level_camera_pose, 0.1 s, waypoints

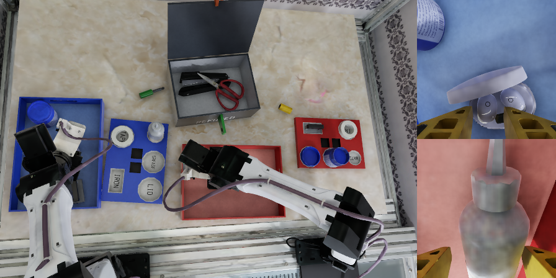R 190 826 107, 19 96 19, -3 -19 98, 56. L -223 818 129, -14 91 38, 94 25 -24, 23. Camera 860, 18 96 22, 98 -19 0
R547707277519596519497481598056 L444704282486591538594525476023

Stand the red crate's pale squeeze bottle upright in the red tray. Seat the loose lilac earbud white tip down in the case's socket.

R547707278517597519497481598057 L444704283485591539594525476022
